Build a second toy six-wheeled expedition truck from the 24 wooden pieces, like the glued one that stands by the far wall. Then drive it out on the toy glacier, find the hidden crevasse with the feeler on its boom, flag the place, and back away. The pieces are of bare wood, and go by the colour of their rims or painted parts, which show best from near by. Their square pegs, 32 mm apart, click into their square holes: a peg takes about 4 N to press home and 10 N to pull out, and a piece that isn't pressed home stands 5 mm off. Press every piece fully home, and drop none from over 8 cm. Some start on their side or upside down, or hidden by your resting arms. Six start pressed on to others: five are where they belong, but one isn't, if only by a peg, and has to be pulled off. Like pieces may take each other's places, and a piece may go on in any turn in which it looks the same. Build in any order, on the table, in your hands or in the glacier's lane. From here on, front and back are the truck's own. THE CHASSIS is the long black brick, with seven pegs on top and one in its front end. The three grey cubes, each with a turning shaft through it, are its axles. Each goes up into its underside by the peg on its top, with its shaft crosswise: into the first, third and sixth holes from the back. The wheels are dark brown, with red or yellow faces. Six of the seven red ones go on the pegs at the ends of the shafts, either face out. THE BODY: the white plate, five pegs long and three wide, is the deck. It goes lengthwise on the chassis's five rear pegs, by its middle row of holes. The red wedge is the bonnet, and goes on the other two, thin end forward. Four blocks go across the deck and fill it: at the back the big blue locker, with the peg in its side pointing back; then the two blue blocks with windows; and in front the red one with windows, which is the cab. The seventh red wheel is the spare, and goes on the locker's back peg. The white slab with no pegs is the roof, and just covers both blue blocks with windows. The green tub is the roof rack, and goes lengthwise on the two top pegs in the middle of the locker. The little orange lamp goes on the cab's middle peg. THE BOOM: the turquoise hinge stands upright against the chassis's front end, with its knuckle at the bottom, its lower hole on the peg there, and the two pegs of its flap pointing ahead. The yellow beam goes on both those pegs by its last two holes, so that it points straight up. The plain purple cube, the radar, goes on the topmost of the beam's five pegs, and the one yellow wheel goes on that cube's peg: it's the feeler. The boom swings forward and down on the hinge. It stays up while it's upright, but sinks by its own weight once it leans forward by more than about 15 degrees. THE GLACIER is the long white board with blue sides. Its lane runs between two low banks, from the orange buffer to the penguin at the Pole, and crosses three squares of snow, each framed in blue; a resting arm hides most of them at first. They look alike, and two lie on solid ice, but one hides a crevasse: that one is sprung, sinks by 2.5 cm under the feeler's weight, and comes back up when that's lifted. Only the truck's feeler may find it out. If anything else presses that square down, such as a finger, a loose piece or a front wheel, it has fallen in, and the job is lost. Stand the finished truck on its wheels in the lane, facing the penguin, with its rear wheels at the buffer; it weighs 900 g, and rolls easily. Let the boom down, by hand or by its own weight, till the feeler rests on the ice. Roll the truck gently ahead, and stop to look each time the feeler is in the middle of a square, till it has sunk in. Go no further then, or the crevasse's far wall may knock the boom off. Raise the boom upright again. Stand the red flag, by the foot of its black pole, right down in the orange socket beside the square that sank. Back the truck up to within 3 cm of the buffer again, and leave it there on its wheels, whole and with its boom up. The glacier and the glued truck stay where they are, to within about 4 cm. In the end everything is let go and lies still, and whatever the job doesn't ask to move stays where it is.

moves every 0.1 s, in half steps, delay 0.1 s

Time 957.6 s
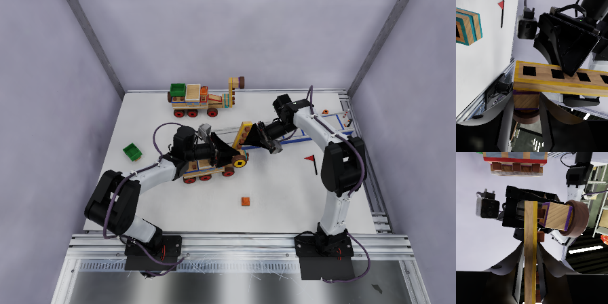C559 R503689366413543476527501404015 L502696358592525529520404520031

R497494480487498500490 L486512535541460515490
R499496478486498498490 L483506540538460511490
R499498478486498498490 L483504540534462509490
R498498474483498497490 L479500543526466508490
R499500471483496497490 L478496544521468505490
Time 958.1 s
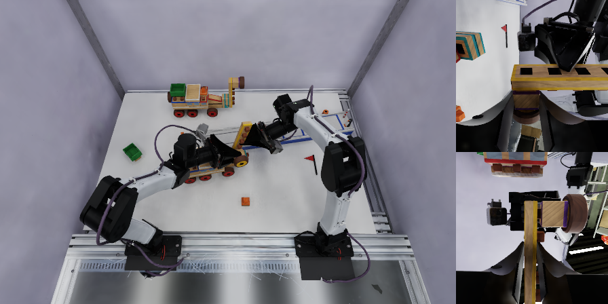C559 R504689366413543476527501404015 L503697360587523544524403505031

R496500468480496497490 L475494546517468503490
R496500468480496497490 L475492546514470502490
R496500468480496497490 L476492545504476499490
R496500468480496497490 L476492545496482498490
R496500468480496497490 L476492545498482497490
